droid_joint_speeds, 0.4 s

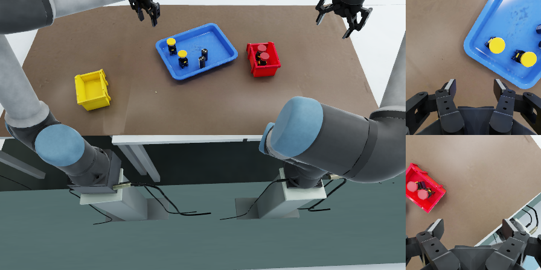R joints -205 -114 96 -73 -90 19, 332 -423 335, 2 -1 -100, -69 -72 0, 85. L joints -214 -75 95 -110 -90 -1, 557 205 205, 0 0 -100, -53 -84 1, 56. Camera -297 -1 865, 44 -1 -90, -2 -100 0

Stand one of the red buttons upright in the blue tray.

[0.35, 0.36, 0.19, -0.54, 0.00, 0.23, 0.00, 0.00, 0.00, 0.00, 0.00, 0.00, 0.00, 0.34]
